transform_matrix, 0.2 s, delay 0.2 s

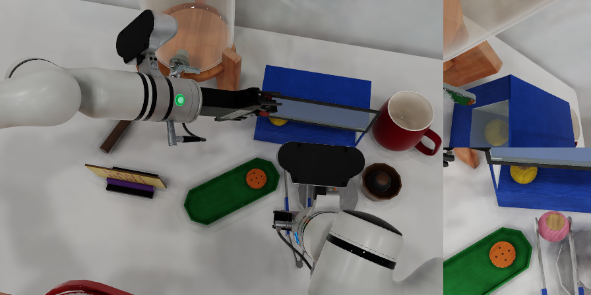R 298 -126 74, 34 2 -94, 5 -100 -1, 39. L 433 -51 169, 33 -74 -58, -4 -63 78, 15. Camera 115 -27 754, 39 5 -92, 12 -99 0
right matrix: 0.940 0.048 0.339 0.298 0.042 -0.999 0.023 -0.126 0.340 -0.007 -0.941 0.074; gripper: 0.039
left matrix: 0.944 -0.041 0.327 0.433 0.231 -0.627 -0.744 -0.051 0.235 0.778 -0.582 0.169; gripper: 0.015

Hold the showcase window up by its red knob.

right matrix: 0.878 0.327 0.348 0.277 0.301 -0.945 0.130 -0.092 0.372 -0.009 -0.928 0.063; gripper: 0.033
left matrix: 0.944 -0.039 0.327 0.433 0.232 -0.626 -0.744 -0.051 0.234 0.778 -0.582 0.169; gripper: 0.007
